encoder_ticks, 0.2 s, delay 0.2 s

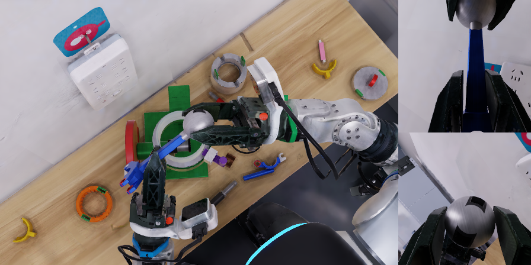R joints -19 -42 2 -36 99 26 6, 255 -31 375, 50 82 28, 74 -23 -63, 42. L joints -3 8 -1 -31 73 -32 13, 252 37 349, 62 -59 52, 43 -30 -85, 17. Camera 127 59 1050, 17 -12 -98, -60 -80 0
1830,1574,2067,1636,3176,2349,2116,42,2011,2143,2038,1694,2882,1686,2198,17

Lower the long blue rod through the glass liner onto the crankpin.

1831,1576,2065,1634,3178,2360,2119,30,2014,2138,2035,1688,2886,1686,2198,33
